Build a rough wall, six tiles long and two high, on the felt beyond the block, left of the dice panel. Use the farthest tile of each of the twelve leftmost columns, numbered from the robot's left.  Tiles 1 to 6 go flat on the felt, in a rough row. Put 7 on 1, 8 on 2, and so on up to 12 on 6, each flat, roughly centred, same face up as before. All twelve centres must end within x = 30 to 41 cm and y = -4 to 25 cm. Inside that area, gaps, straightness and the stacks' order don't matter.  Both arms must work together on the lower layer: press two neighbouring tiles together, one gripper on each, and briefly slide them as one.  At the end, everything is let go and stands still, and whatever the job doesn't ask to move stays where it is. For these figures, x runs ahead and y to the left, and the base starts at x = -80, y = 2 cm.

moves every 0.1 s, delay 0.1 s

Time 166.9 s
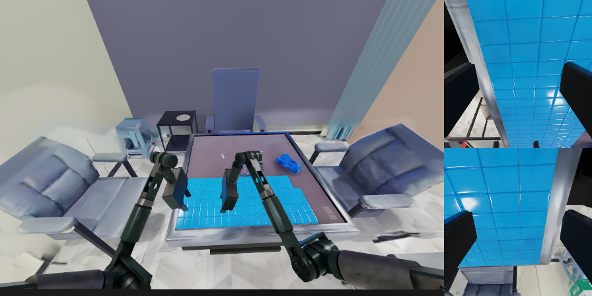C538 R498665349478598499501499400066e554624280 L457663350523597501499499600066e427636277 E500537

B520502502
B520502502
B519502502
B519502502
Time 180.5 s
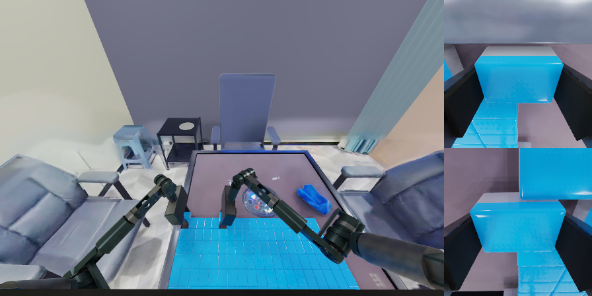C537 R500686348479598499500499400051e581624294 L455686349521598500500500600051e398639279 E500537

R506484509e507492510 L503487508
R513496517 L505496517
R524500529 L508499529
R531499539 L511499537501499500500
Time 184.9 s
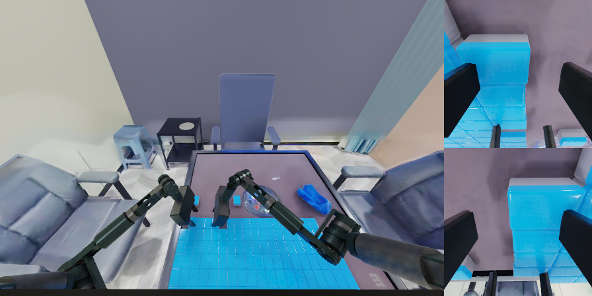C537 R490685347470595501497500400065e577624293 L466686348530595499506499600064e394636283 E500537

R501501505 L498501507
R501501508 L499500511
R501501510e502491510 L500500514
R500501511e501490511 L500500515
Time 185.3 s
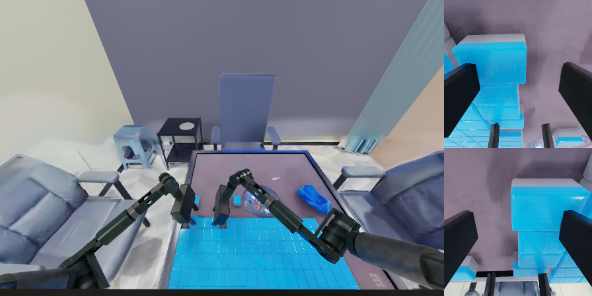C537 R490686349469595500497499400065e577623294 L466686351531595498507500600064e394635285 E500537

R502501512 L500500515
R501500512 L500495510
R500500511 L499491506
R500496508 L499492492
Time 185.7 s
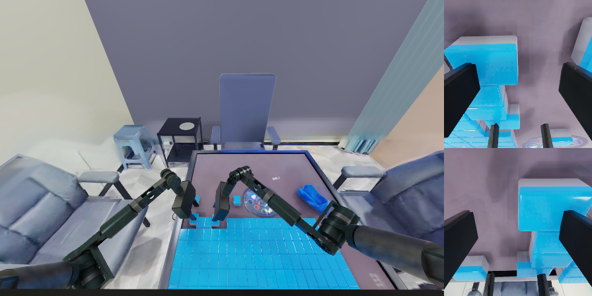C537 R490686354470595500497499400065e577620297 L465685356530595498507500600064e395633288 E500537

R500492505 L499493479
R501492492 L498498478
R502493479 L499501482e500510484
R502498478 L499502491e502506490
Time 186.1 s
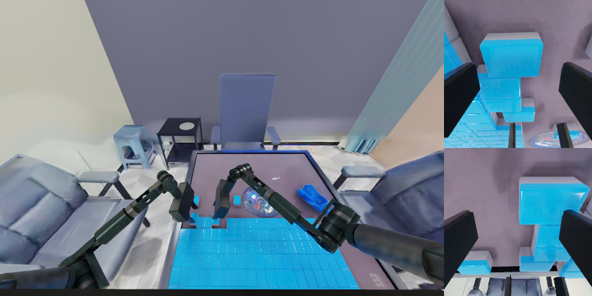C537 R491683352470595501497500400065e578620297 L464683348529596498507500600064e394635284 E500537

R501501483e512506497 L500501497
R501502491e508502500
R502502498
hold
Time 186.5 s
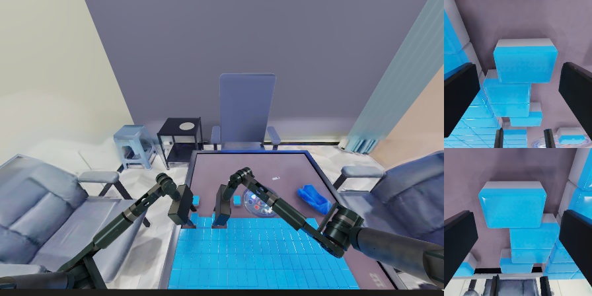C537 R491683347470595500497499400065e581622296 L464684347529596498507500600064e394637282 E500537

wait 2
R500502502500502500500 L501502502500498500500
R500504504 L502504505
R499507502 L501507503
R499510500 L500510501
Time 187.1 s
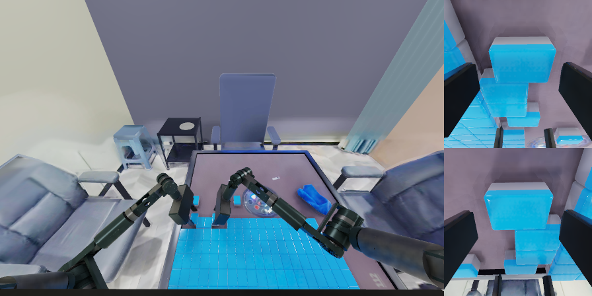C537 R491684349470595501495500400065e581622296 L465684348530595499505500600064e394637282 E500537

R500513500 L500513500
R500515500 L500515499
R500510499 L500510499
R500505499 L500505499
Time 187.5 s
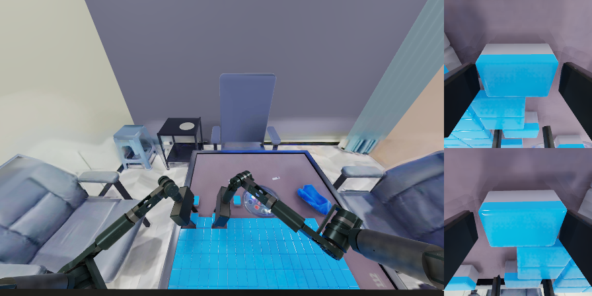C537 R491690349470595501495500400065e580623295 L465689349530595499505500600064e394637282 E500537

R500502500500500499481 L500502500500499500481
R500501500500500499481e503496505 L500501500500499501481
R499499500500500500493e504497505 L500500500500500500493
R501499501500500500495 L500499500500500500495
